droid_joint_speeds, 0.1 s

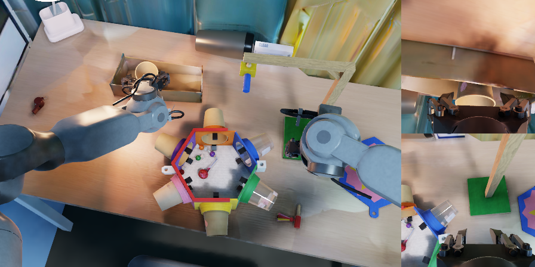R joints 31 41 -81 104 146 -22 60, 515 -187 173, 31 0 -95, -1 -100 0, 45. L joints -4 -62 73 -58 70 5 43, 734 263 67, 72 24 -65, -31 95 1, 89. Camera 120 -13 1089, 40 7 -91, 18 -98 0

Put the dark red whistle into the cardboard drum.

[-0.02, -0.05, -0.02, 0.02, -0.04, 0.02, -0.02, 0.51, -0.02, 0.03, 0.00, -0.07, 0.00, 0.01, 0.02, 0.00]
